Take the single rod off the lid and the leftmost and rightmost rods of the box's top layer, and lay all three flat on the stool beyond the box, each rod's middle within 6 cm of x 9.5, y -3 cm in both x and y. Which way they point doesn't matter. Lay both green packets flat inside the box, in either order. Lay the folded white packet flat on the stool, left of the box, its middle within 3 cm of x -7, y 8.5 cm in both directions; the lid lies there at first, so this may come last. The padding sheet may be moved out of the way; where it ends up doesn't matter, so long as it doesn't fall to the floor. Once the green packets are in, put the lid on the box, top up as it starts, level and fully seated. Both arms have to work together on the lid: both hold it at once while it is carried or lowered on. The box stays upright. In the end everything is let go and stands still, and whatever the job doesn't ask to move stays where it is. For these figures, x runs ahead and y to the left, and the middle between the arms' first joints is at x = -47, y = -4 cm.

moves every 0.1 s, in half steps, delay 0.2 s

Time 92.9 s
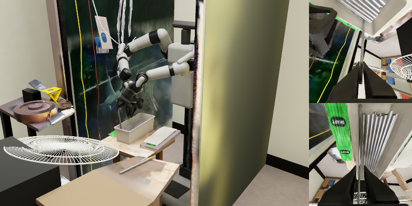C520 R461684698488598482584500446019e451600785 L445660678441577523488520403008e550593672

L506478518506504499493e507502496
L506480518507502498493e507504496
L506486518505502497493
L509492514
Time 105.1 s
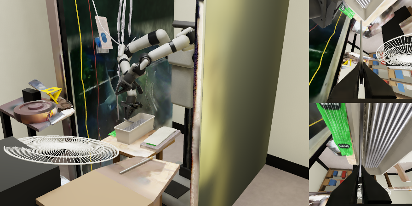C520 R457686695478592467583500445007e452602789 L445639672436577500512510401007e550563685

L531498473501480486494
L544496461501472480494
L550496456501470478494
R497496497 L555498450504468476494
R494492492 L555496450504466476494
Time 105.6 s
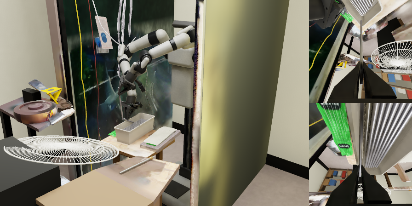C520 R457686695478592467583500445007e452602789 L451639668446584493529511405007e551561686

R492490490502500499494 L554498453506466477494
R489488487505502497494 L553498457505468479494
R486486482510500492494 L552498457508468477494
R485484476515500489494 L551498459510468478494
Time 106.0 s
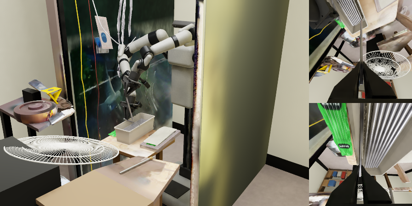C520 R456686695480593470584500445007e452602786 L461638659462591486552508415007e552559687

R484484472521500489494 L546498462509470480494
R485484468524500487494 L544502471513470479494
R487486468525498483494 L544502471513470479494
R491488471525498483494 L541506477515472479494
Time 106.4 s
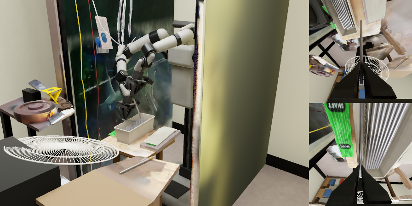C520 R454685692490598485584500446007e452602777 L470635649479597485572505431007e551559687

R497492479514500491494 L525508490510484486494
R501492480512500493494 L523508489509486490494
R504494482515498489494 L523506489513484489494
R498492481514500491494 L527508484511482488494
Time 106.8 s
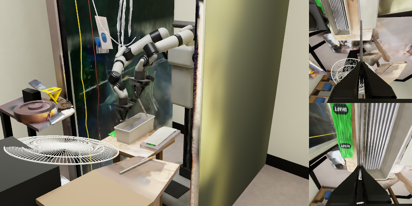C520 R453685689500600500585500447007e455602764 L476635646490599490582502443007e549561686

R507490481508498494494 L518508492508490492494
R511492480503500497494 L513506497505494495494
R512496484505502497494 L514504495505494495494
R514496485 L514504495505492495494
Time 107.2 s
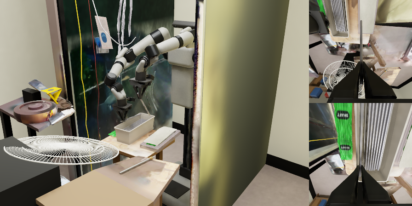C520 R453684687505600508585500447007e458602755 L479636643496600495587501451007e548563685

R514496485505500497494 L514504493505492495494
R514494485 L511504497505494495494
R512494484503500497494 L512504495505494495494
R507494487 L508506500
